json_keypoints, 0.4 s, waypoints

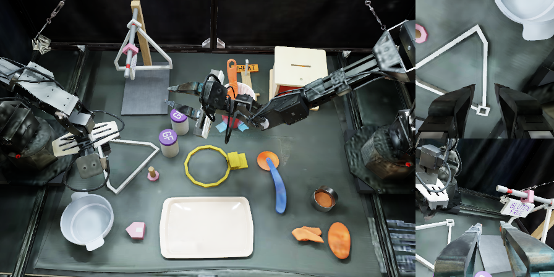R 47 93 222, 29 96 -4, 88 -24 41, 22. L -30 290 61, -1 -1 -100, -41 91 0, 28. Camera -427 -3 812, 52 1 -85, 3 -100 0
{"right": {"points": [12.4, -22.3, 227.4, 28.4, 97.7, 213.7, 65.1, 87.5, 230.9]}, "left": {"points": [-29.0, 291.0, 181.2, -40.0, 311.9, 61.2, -20.5, 268.2, 61.3]}}

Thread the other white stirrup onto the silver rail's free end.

{"right": {"points": [12.4, -22.2, 227.6, 28.2, 97.8, 213.8, 65.3, 87.5, 231.2]}, "left": {"points": [-29.8, 290.1, 170.9, -40.2, 311.7, 50.9, -21.2, 268.0, 50.9]}}
